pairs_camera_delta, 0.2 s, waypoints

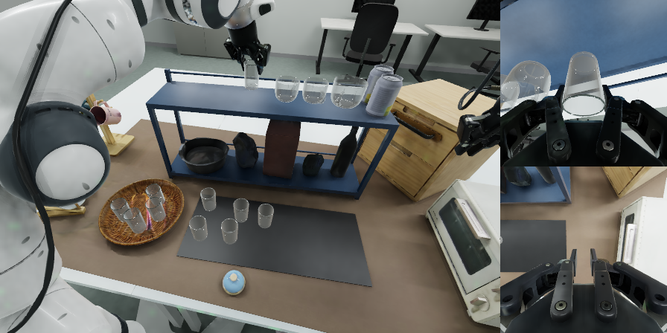R 476 -38 492, 1 54 84, 99 12 -9, 22. L 8 -310 711, 21 37 91, -88 -34 33, 51. Camera 700, 2 -73 -68

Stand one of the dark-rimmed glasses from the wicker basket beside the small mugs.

R: position x=+0 y=+0 z=+0 rotation rx=+0.6 ry=+0.0 rz=-0.1 grip=+1 | L: position x=+30 y=+2 z=+30 rotation rx=+1.4 ry=+0.3 rz=-0.8 grip=-41
